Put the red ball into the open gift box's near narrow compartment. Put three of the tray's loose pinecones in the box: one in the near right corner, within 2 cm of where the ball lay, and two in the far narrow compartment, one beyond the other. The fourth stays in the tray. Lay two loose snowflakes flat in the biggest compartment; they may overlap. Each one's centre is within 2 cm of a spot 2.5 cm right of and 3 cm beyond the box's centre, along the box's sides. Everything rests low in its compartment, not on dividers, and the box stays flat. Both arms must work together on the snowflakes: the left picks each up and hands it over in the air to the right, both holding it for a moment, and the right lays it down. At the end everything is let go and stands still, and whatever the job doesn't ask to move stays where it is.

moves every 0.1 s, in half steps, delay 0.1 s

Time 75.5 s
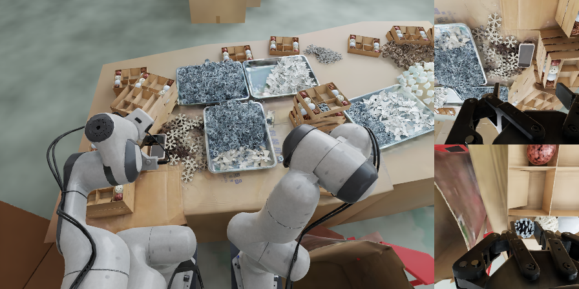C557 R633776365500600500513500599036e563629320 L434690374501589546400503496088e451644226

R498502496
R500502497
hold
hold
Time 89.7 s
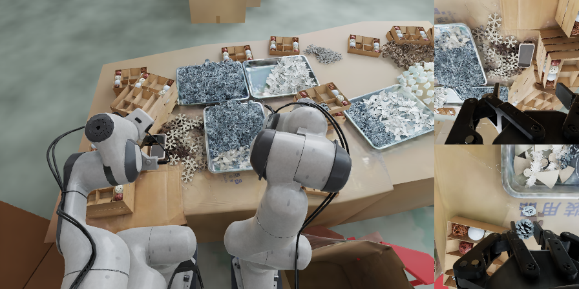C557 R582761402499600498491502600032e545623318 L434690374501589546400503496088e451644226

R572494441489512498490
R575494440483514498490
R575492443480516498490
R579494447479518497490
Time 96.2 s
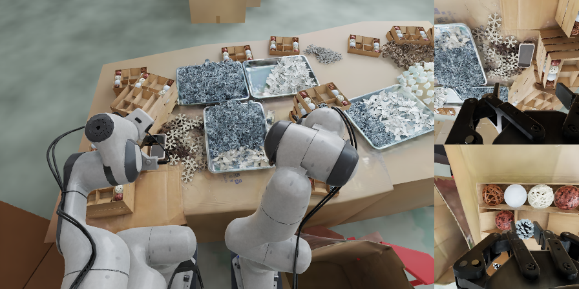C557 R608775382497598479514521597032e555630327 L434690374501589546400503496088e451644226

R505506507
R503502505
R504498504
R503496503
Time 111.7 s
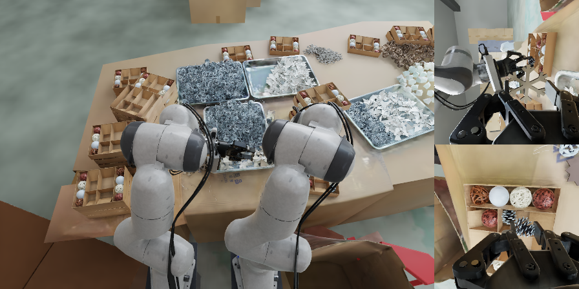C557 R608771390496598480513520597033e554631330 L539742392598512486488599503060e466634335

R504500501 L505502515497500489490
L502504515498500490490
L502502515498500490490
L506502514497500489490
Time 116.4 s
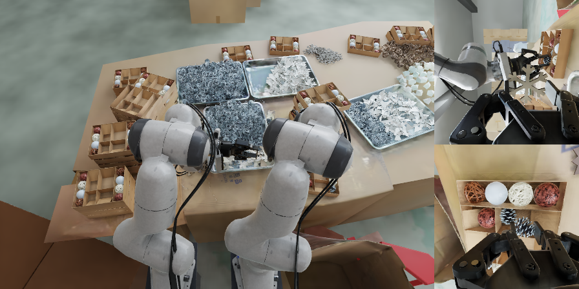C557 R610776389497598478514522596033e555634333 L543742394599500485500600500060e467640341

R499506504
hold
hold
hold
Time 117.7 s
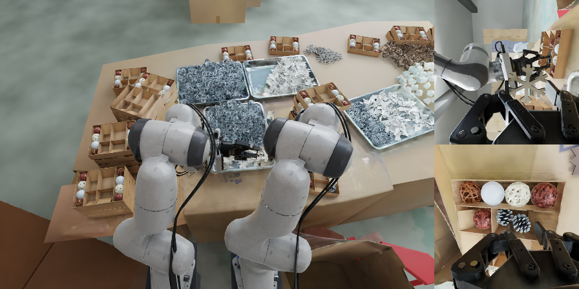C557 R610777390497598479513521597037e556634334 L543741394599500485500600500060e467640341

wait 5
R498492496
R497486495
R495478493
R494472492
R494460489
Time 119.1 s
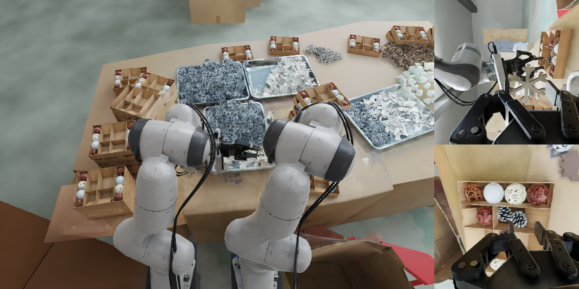C557 R610770392496598482514519597037e554631329 L543742394599500485500600500060e467640341

R462422488502502528540
R450444490507504541540
R444464493508504548538
R442476496509504551529
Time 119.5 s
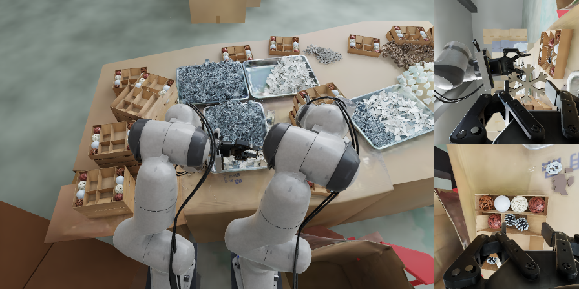C557 R604758391482597485513518598063e553627323 L543742394599500485500600500060e467640341

R442482499509504551520
R439482502510504552511
R441482503510504552500
R444484506510504552500
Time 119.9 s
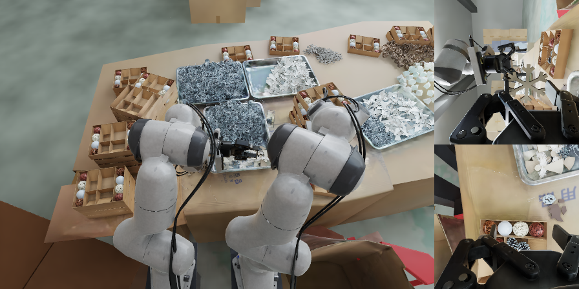C557 R593754391457590492511514598087e556627321 L543742394599500485500600500060e467640341

R447488506507504552500
R447490506507504552500
R447492506507504552500
R448492507507504552500
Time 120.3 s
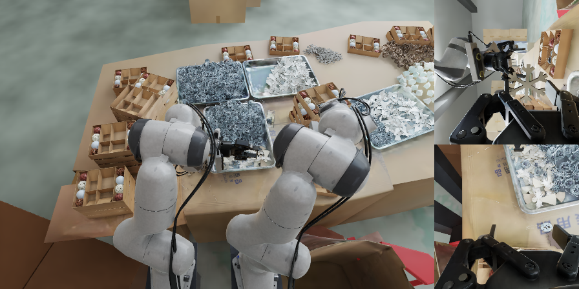C557 R583751391434575499510510599087e559628322 L543742394599500485500600500060e467640341

R448492507507504552500
R448492507507504552500
R449490506509504553500
R448490504509504553500
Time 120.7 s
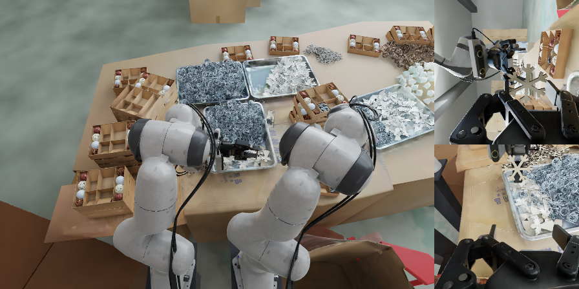C557 R574747391417555506511506599087e564632325 L543742394599500485500600500060e467640341

R449490503509504553500
R449492503507504552500
R449492503507504552500
R451492504506502551500
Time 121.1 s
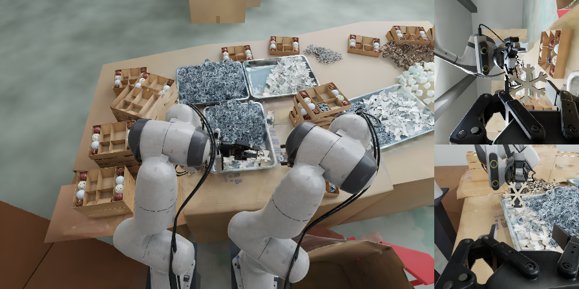C557 R564744392406531511512502599087e569636328 L543742394599500485500600500060e467640341

R452492503507502549500
R452496503504502541500
R455500503502500531500
R467504500500500521500
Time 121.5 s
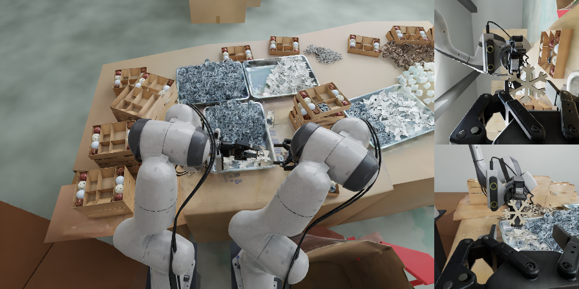C557 R556741393401509514514499599087e574641331 L543742394599500485500600500060e467640341

R470502500498500514500
R473502497496500510500
R474502496495500509500
R481504494495498506500
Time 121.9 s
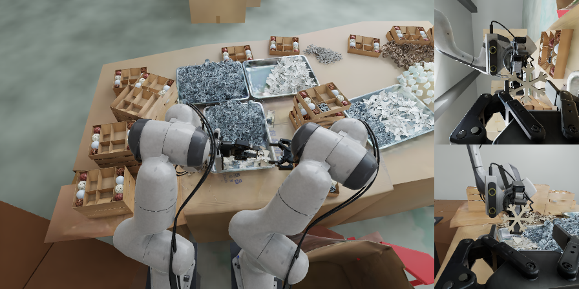C557 R552741394401502515515498599087e575643333 L543742394599500485500600500060e467640341

R481504494493498505500
R480506495495498503500
R477506496495500503500
R476506494493500502500
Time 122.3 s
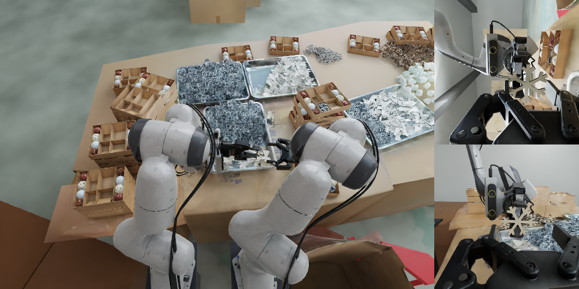C557 R549741394401500514514498599087e574643333 L543742394599500485500600500060e467640341

R478508494493500502500
R483508492493498499500
R487508494493498499500
R490508494493498499500
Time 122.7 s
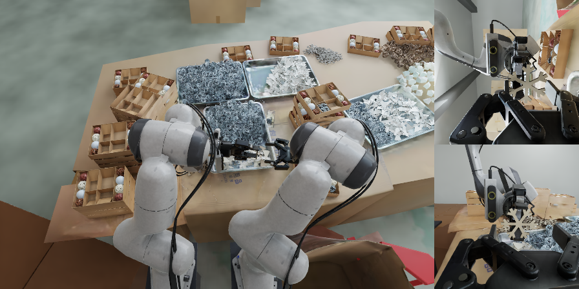C557 R547741394401499514515498599087e574643333 L543742394599500485500600500060e467640341

R491508495494500497500
R493508493494500497500
R494508495494500497500
R496508496494500497500
R499506499
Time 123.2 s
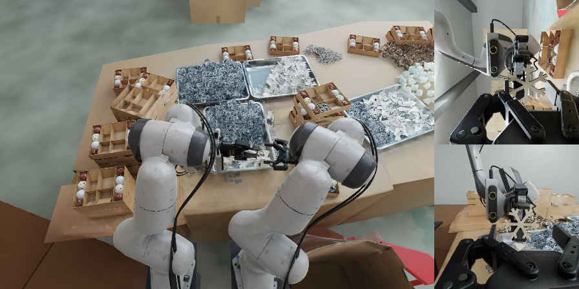C557 R546741394401498514514499599087e574643333 L543742394599500485500600500060e467640341

hold
hold
hold
hold
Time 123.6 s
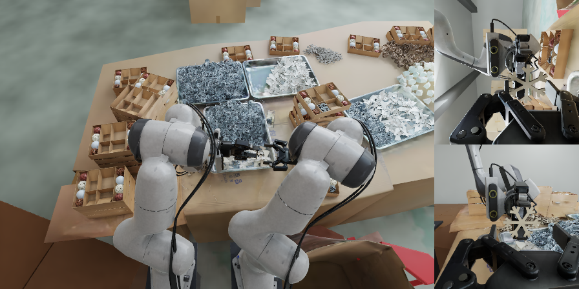C557 R546742394401500514514500599087e573643334 L543742394599500485500600500060e467640341

hold
hold
hold
hold
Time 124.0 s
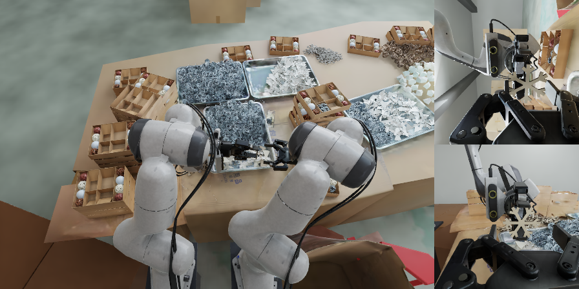C557 R546742394401500514514501599087e573643333 L543742394599500485500600500060e467640341

R492502500
R482502502
R476502503500502503500
R473500503
R475500501
R477498501
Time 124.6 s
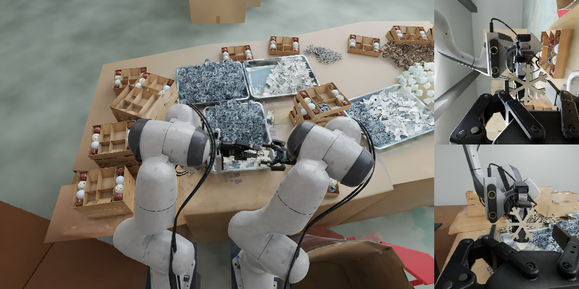C557 R543742394401499515515502599087e572642334 L543742394599500485500600500060e467640341

R480498501
R482498502
R482498502
R487498502
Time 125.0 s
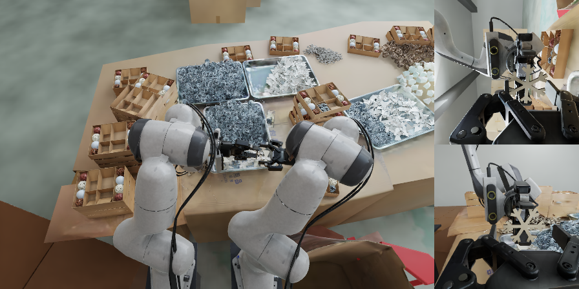C557 R541742394401499515515502599087e571642334 L543742394599500485500600500060e467640341

R490496502
R496496502
R496498502
hold
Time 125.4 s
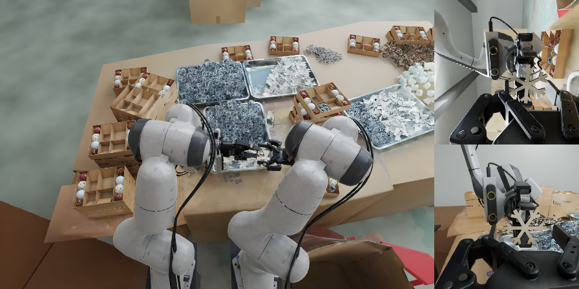C557 R540742394401499515515502599087e571641334 L543742394599500485500600500060e467640341

hold
R497498500504502501460
R500498500504502501460
R501498499504502501460
R501500499503502500460
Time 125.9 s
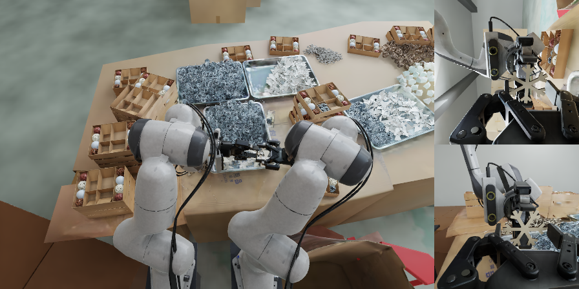C557 R539742394401499515515502599070e571641334 L543742394599500485500600500060e467640341

R501498499503500500460
R501498499503500500460
R501500499503500500460
hold
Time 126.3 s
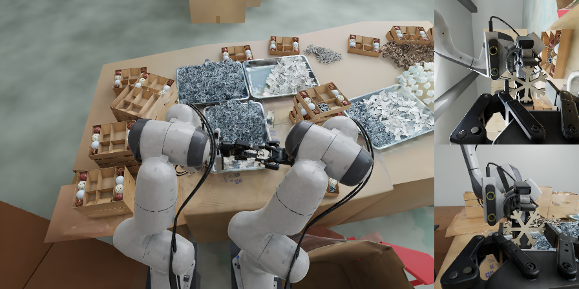C557 R539742394401499516516501599066e571641334 L543741394599500485500600500060e467640341

hold
hold
hold
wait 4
L499502501500498500528
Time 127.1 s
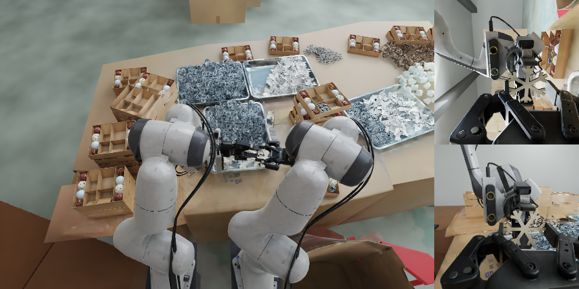C557 R539742394401498516516501599066e571641334 L544741394599500485500600500060e467640341

L499502501500498500528
L499502501500500500528
L500502500500500500527
R501500499493500502490 L499500499500500500517
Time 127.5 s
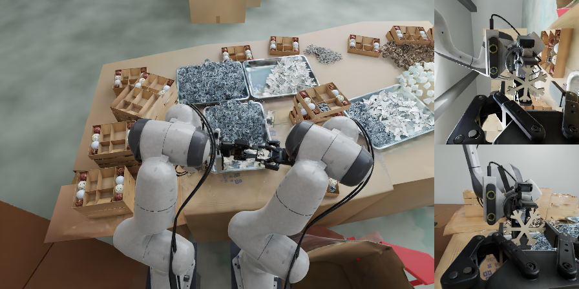C557 R539742394401498516516498599066e571641334 L544742394599500486499600500076e467640341

R500500500493500502490 L500498500500500500508
R500500500493500502490 L500498500
R500500500493500502490
R501498501494500500490
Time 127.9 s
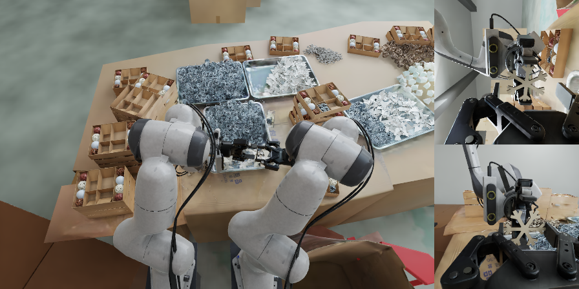C557 R539742394401498516516498599066e571641334 L543742394599501486499600500088e467640341

hold
hold
hold
hold
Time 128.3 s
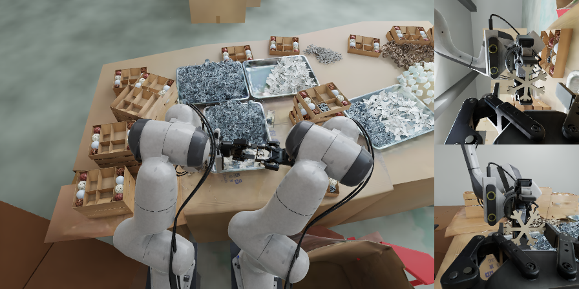C557 R539742394401498516516501599066e571641334 L543742394599501486499600500088e467640341

R524500497 L477498501
R545500495 L455498505
R573508493498498487490 L430502507499498507485
R592512491497498479490 L411506504498498514485
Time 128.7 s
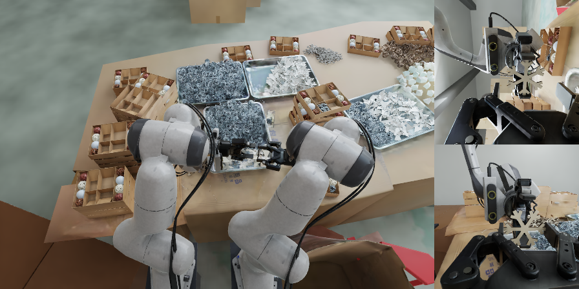C557 R542742394401500517517501599066e572641333 L541742396599501488499600499086e466639341

R575510494498498482490 L426502496496500513488
R575516497496496472490 L434506492494496524500
R575526497495496463490 L440514489493494534500
R558522498495496466490 L457510485495496530500
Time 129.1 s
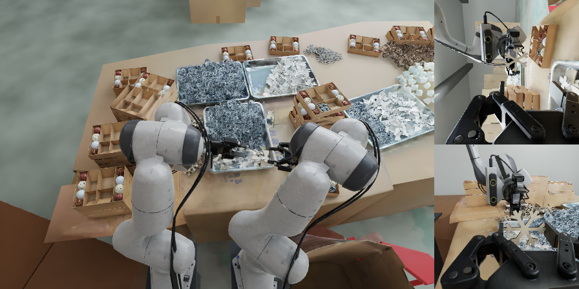C557 R554744392402511517517501598066e573640331 L529744398599509491491600497073e462637339

R564522498495496463490 L452508484493494534500
R571526496493496459490 L448512483492494539500
R556522497495494466490 L457512483493496532500
R562522499494494465490 L452510484493494534500
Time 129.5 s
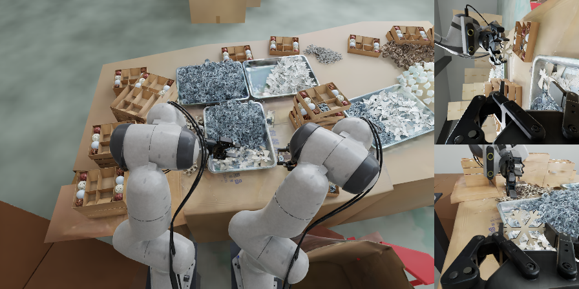C557 R565748392406529517518500598066e571637328 L522747399597526496474596492073e460631332

R569528497493494459490 L447514485492492539500
R555526498494496468490 L457512485493496532500
R564526498494496465490 L454510486492494533500
R571528496492496461490 L447514487491494537500
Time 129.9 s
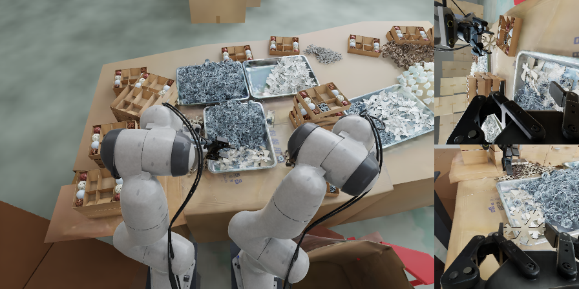C557 R575751391413546515517500598066e569635326 L514749399591541501459590487073e458627325

R556524497494494468490 L457512485493496532500
R562524496494494465490 L453510487493494534500
R571526496492494461490 L447514487492494539500
R556524497494496468490 L457512488493496532500
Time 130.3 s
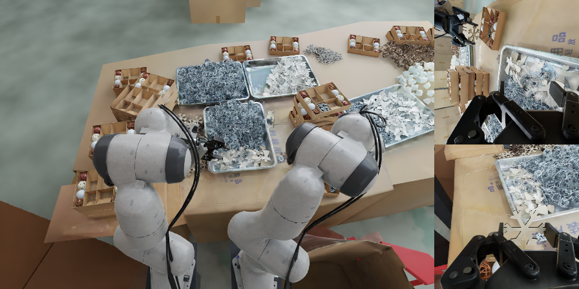C557 R586754390423562514517499599066e567633325 L506752399582556504445581480073e457624320

R564524498494496465490 L454510491493494532500
R571526496492496461490 L447514490492492536500
R555524495493494469490 L457512491493496532500
R559524494492494466490 L454512491493496534500
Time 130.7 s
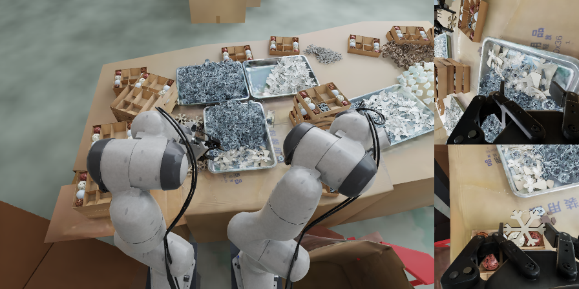C557 R597757390436576512517499599066e565632324 L499754399571570506434570474073e456622315

R569528495492494461490 L449514492492494539500
R556524494493496469490 L458512492493496532500
R558526492492496466490 L456512493492494533500
R566528489491496462490 L449514494491492537500
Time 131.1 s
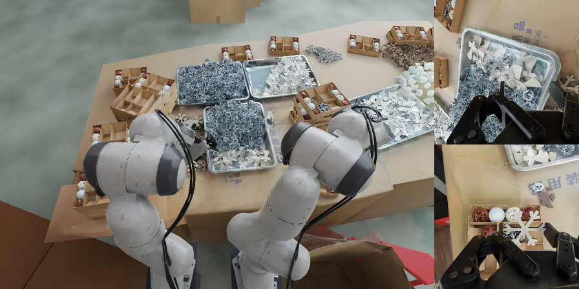C557 R608760390450586509517499599066e564631324 L491756399558581507424556467073e455621312

R549524490493494469490 L460512494495496530500
R542526489493494472490 L456514495493494532500
R539530489494494473490 L446518495492492539500
R532536488493494478490 L435522495490490544500
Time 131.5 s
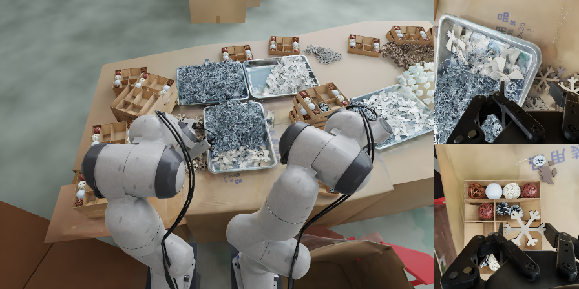C557 R618763390465594507516499599066e563631325 L483759400543590506418542461073e455620311

R521540489495496485490 L433520497490490547500
R509544490495496490490 L433520497490488547500
R505548491494494495490 L432522498490488547500
R501552493494494497490 L440534498491490540500
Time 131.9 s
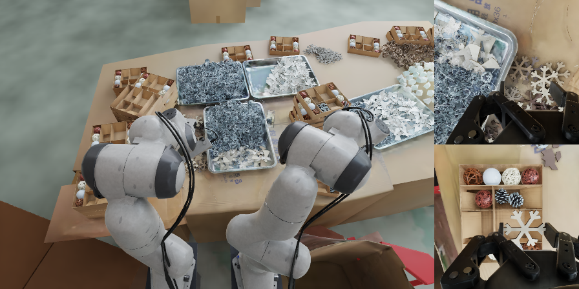C557 R622766389473596507517498599066e563632326 L473761400520598504414519453073e455620311

R500554494494494497490 L449544500492492536500
R498554496496494499490 L463556499493496526500
R496554499496494499490 L475564501493500520500
R494544500497494500490 L483552504495502514500
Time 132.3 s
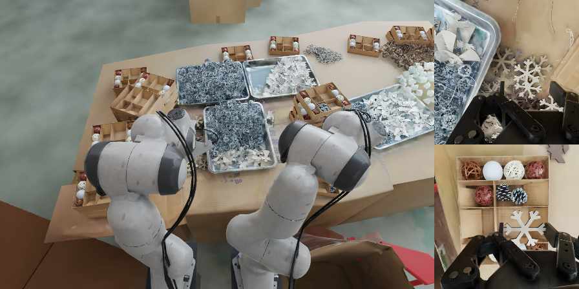C557 R623770388475597505517499599066e563633328 L466765399505600501415505447073e456621313

R492536503499494501490 L486548506496504510500
R493526505499494501490 L491542510498504509500
R492522506501494501490 L494540510497506506500
R493520507501494501490 L496534510497506506500
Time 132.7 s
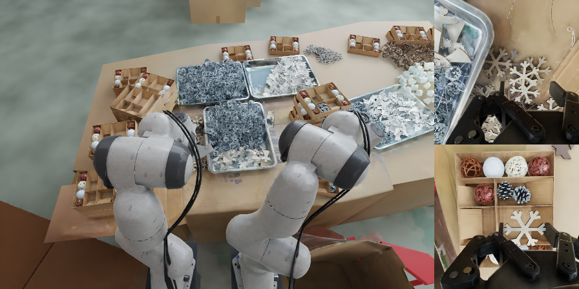C557 R623773387475597504517500599066e564634329 L464771399502600501416502446073e459623317

R492520506501494501490 L499532510496506504500
R493518505500492503490 L502530510497506503500
R497516503500494500490 L502532510497506503500
R501508501 L502534510497506503500
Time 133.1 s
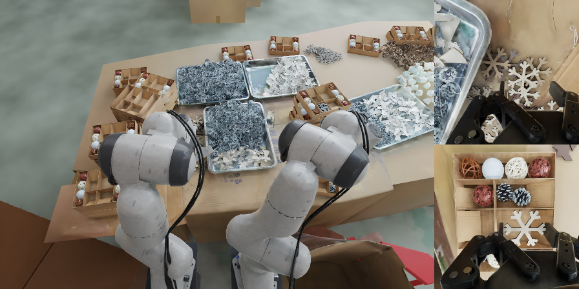C557 R622775388474597504516500599066e564635330 L464774399501600501416501445073e460624320

R504502504 L500532508497506503500
R504496504 L499528510497508503500
R504496501 L499522510496508502500
R503496500 L499516510497508500500
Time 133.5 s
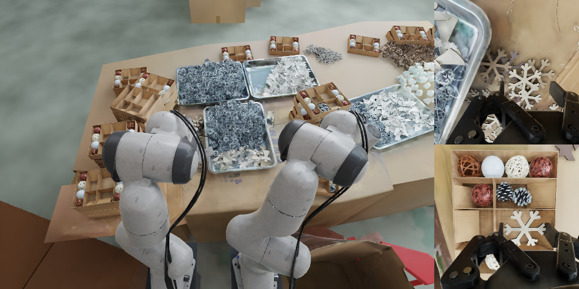C557 R622776388475597504514500599066e564636331 L464776399500600501417501445073e461625322

L499514510497508500500
L498514509497508500500
L498514509499510501500
L497512506497508503500
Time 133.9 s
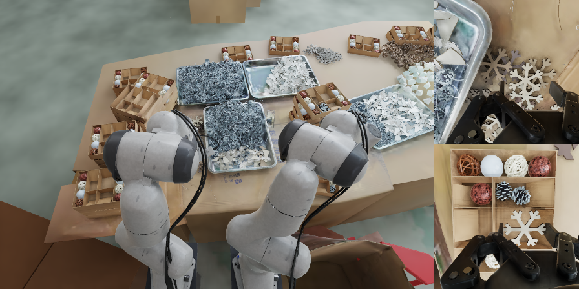C557 R622775388475597504514500599066e564636331 L464777399501600501416501445073e462626322

L499510504499506501500
L500506503
hold
hold
